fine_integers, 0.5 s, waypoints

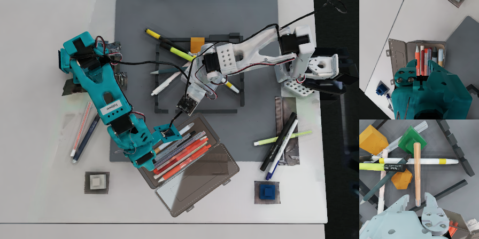R -57 -21 58, -2 11 -99, -54 -84 -8, 23. L -232 83 88, -34 -18 -92, 73 57 -39, 18. Camera -255 -14 863, 15 5 -99, 6 -100 -4
-5664,-2123,5826,-29227,8562,803,2293,-23239,8346,8769,-12774,-25721,4759,1813

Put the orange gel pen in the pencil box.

-5755,-1825,2896,-29111,8662,871,2060,-19346,14544,10113,-14752,-25129,3631,1790
